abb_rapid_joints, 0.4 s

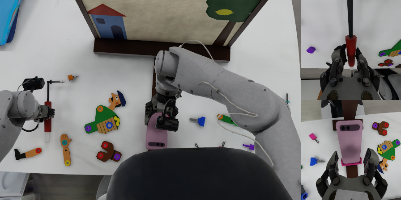R joints -4 -93 -45 -49 -110 -37 -73, 275 4 92, -68 15 -71, 13 99 9, 83. L joints 78 -33 -62 -89 25 15 -67, 307 417 43, 0 -4 -100, 7 -100 4, 25. Camera 193 31 1072, 17 0 -99, 1 -100 0
T_ROB_R: MoveAbsJ [-4.1,-93.2,-45.4,-49.1,-110.4,-37.2,-73.3], vmax, fine, tool0;
T_ROB_R: g_MoveTo 82.9;
T_ROB_L: MoveAbsJ [77.9,-33.0,-62.4,-89.2,24.5,15.2,-67.3], vmax, fine, tool0;
T_ROB_L: g_MoveTo 25.5;

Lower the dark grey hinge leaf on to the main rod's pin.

T_ROB_R: MoveAbsJ [-2.6,-85.9,-42.9,-53.6,-104.7,-43.7,-66.9], vmax, fine, tool0;
T_ROB_R: g_MoveTo 42.7;
T_ROB_L: MoveAbsJ [81.5,-31.6,-67.9,-93.9,14.2,12.0,-68.2], vmax, fine, tool0;
T_ROB_L: g_MoveTo 0.0;
